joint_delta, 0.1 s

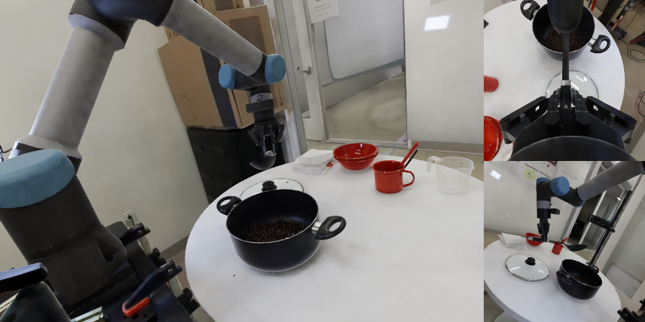R joints -175 -50 85 -107 -103 144, 604 126 187, -29 -25 -92, -68 74 1, 24. Camera 62 -522 467, 51 79 -33, 77 -60 -24

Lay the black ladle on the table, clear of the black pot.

R499497500500501499476
